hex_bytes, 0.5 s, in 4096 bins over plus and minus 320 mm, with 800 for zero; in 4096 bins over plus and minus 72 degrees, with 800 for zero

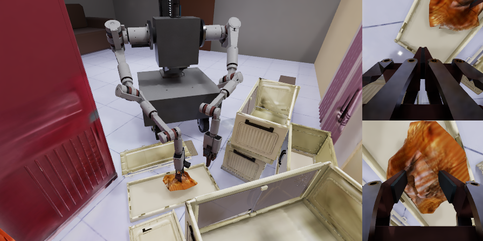R 0 807 624, 6 100 -1, -22 0 -97, 49. L 148 739 659, -5 100 -7, -78 0 62, 0. Camera 906, 0 56 83, 100 0 0

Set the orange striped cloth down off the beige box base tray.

8068007587FC7E97FD767800800800800800800FFF
